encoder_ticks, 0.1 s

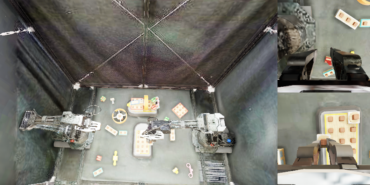R joints -2 13 7 16 69 87, -47 -54 124, -27 2 -96, 6 100 0, 12. L joints 1 -44 43 0 90 -89, -2 334 199, -1 0 -100, -1 -100 0, 26. Camera -219 19 1228, 44 2 -90, 3 -100 0
2029,2193,2133,2230,2828,3033,12,2065,1550,2538,2043,3073,1031,26

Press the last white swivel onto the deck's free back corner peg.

2076,2221,2083,2228,2837,3061,0,2065,1550,2538,2043,3073,1031,27
